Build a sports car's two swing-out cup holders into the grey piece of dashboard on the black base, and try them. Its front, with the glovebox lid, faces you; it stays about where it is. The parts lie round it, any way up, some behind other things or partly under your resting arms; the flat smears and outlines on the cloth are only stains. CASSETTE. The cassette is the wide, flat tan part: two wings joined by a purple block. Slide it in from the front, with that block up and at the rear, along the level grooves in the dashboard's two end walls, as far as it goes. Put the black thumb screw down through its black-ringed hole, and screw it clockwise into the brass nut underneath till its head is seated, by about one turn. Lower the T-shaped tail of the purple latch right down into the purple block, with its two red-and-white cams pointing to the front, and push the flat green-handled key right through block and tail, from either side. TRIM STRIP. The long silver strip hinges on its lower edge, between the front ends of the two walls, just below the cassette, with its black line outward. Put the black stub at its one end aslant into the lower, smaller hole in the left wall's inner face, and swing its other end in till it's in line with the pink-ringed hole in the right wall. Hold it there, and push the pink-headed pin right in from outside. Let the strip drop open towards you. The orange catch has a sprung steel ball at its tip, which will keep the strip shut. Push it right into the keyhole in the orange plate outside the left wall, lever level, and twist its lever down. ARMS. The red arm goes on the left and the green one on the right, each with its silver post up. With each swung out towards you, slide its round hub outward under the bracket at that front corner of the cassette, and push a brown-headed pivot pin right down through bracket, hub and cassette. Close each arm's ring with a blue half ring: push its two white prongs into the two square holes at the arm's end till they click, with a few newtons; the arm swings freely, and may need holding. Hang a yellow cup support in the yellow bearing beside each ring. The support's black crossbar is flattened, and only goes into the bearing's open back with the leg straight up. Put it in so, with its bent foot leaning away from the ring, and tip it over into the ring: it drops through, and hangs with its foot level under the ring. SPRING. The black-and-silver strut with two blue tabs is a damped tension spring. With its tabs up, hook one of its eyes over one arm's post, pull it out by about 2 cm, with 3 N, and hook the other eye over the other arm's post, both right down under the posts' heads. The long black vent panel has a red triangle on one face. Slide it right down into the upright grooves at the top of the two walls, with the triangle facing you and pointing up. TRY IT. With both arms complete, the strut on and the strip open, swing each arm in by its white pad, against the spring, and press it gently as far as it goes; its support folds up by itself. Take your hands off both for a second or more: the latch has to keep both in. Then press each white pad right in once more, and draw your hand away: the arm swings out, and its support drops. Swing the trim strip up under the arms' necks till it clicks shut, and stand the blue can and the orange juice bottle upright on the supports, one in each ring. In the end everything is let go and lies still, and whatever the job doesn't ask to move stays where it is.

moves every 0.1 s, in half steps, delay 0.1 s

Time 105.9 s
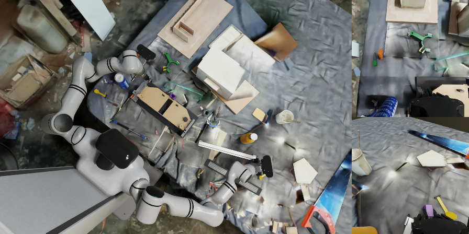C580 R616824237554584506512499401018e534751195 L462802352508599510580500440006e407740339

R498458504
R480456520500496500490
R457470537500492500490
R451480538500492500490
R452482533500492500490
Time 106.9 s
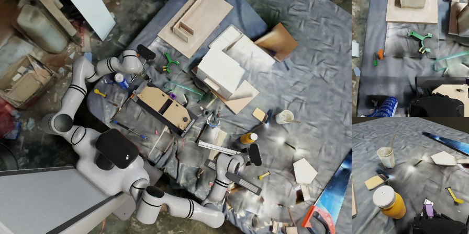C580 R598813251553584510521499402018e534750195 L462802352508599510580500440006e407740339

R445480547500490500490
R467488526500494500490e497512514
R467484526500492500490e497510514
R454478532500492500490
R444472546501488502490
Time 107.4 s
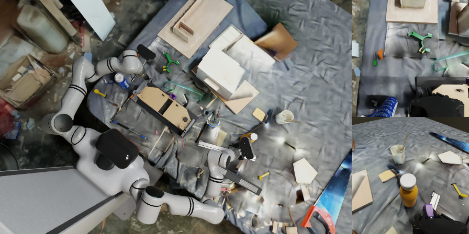C580 R587809259552585513527499404018e534751198 L462802352508599510580500440006e407740339

R465484527500492500490
R467480523500492500490
R455472526498490501490
R445464540501488502490
R467478523500492500490
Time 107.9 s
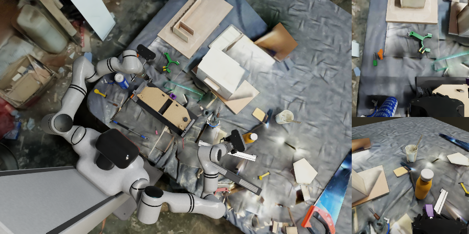C580 R575802267550585518535499406018e536750204 L462802352508599510580500440006e407740339

R456468531500488500490
R433452543498484501490
R419440559501480502490
R419440555501480502490
R429452548501482502490
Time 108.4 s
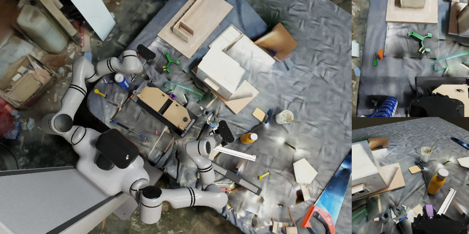C580 R560792277547585523546499411018e537745215 L462802352508599510580500440006e407740339

R438464544500484500490
R444472538498486501490
R442482542498486501490e499460543
R440492543500488500490e500458540
R448490541500488500490
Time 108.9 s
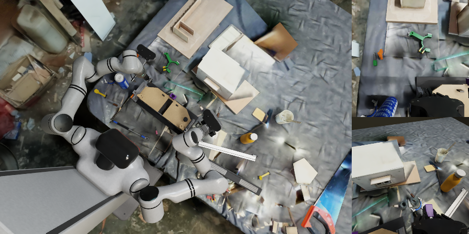C580 R544785288542586528557499418018e537739229 L462802352508599510580500440006e407740339

R449498542500488500490
R444510543498490501490
R441512545501490502490e483480544
R464506530501494502490e494472520
R468504528500492500490
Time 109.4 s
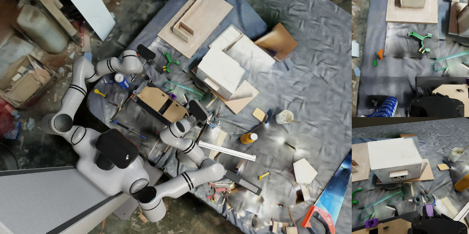C580 R531786299539586532564499423018e533735240 L462802352508599510580500440006e407740339

R459508536500492500490
R440514548500488500490
R463510528500494500490
R462510529501494502490e483488525
R455512538500492500490e476486532
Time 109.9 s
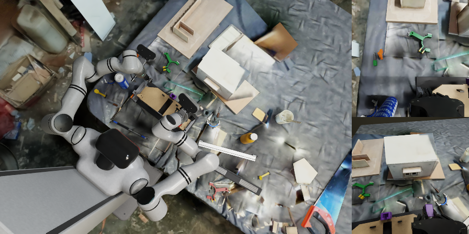C580 R521788307537586534569499427018e528734247 L462802352508599510580500440006e407740339

R439512546498488501490
R463508528500494500490
R462510529501494502490
R454514536500492500490
R444514543500488500490
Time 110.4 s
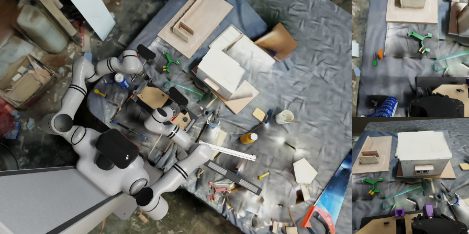C580 R510791316535587536573499432018e522733254 L462802352508599510580500440006e407740339

R462508529500492500490
R470506524501496502490
R472508523500496500490
R472508520500494500490
R477506517
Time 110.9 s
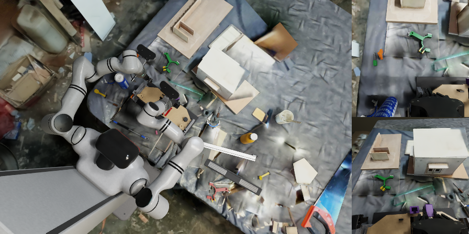C580 R501794323532587538577500436018e515733260 L462802352508599510580500440006e407740339

R483504514500496500490
R484502512
R488502510
R489502509
R489504509500496500490
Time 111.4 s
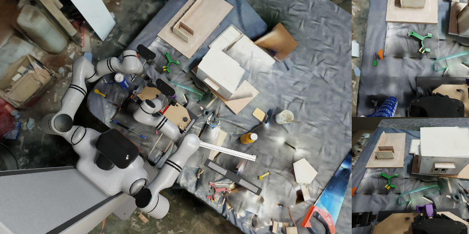C580 R497795326531587539578500438018e511733262 L462802352508599510580500440006e407740339

R488504510
R493502507
R497500502
hold
hold
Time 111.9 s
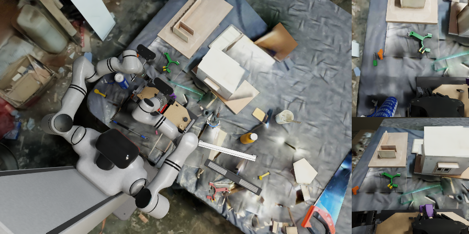C580 R495795327530587539579500439018e510733263 L462802352508599510580500440006e407740339

hold
R501508502
R504516502
R502518503
R503516501
R500516500
R500512500
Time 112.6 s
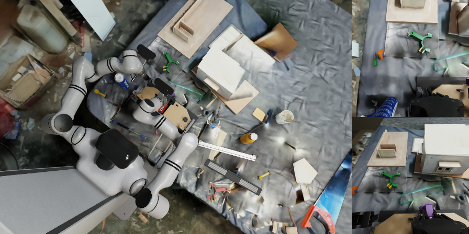C580 R496799328531587539580499439018e510735263 L462802352508599510580500440006e407740339

R498510501
R500512500
R502510499
R500504500
hold
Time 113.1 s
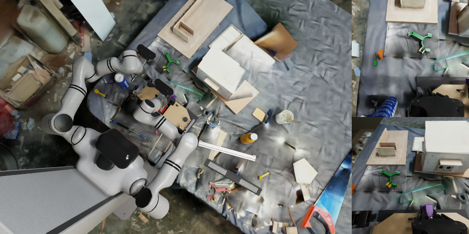C580 R495801328530587539580499440018e510736262 L462802352508599510580500440006e407740339

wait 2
R500508500498500501490
R500516500
R500516500
R500516500499500503490
R500516500
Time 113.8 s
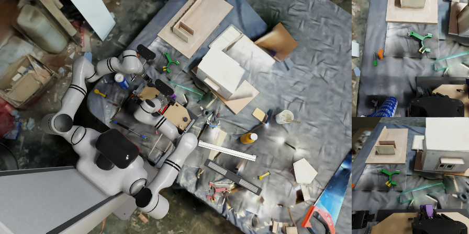C580 R495803328530587539580500439018e510737262 L462802352508599510580500440006e407740339

R500516500
R500512500
R500506500
hold
hold
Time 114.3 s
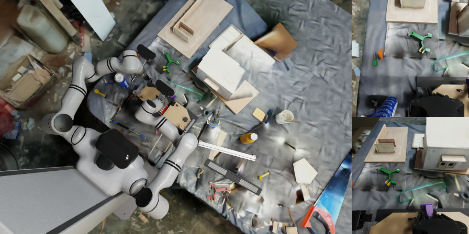C580 R495806328529588538580500439018e510739262 L462802352508599510580500440006e407740339

hold
R500502500498500501514
R500502500498500501509
R500502500500502500507
hold
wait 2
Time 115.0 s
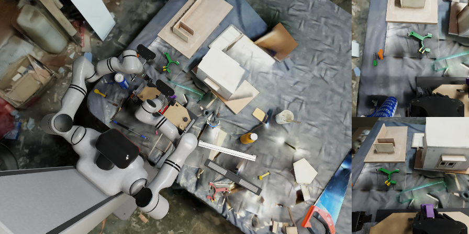C580 R495806328529588538579500439026e510739262 L462802352508599510580500440006e407740339

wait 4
R496484493
R489468486
R487466487 L483510522505496497516
R491470489 L468520547508494495516
R494474490 L457526556510492496511
R496484493 L461526554508492495500
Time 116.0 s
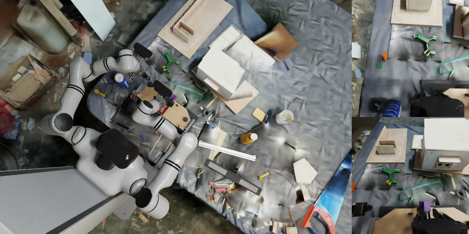C580 R493800325530588538579500439026e510736263 L458804358510598514581500442020e401742340

R499494498 L459526555508492495500
L461524554510492496500
L462524553508492495500
L462526555508492495500
L459526555508490495500
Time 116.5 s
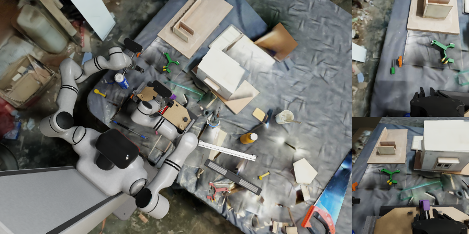C580 R493799325530588538579500439026e510735263 L449811371514596523585500447021e389746340

L461524554508492495500
L461524554508492495500
L463522550508492495500
L476514530506496498500
L480512525504496500500
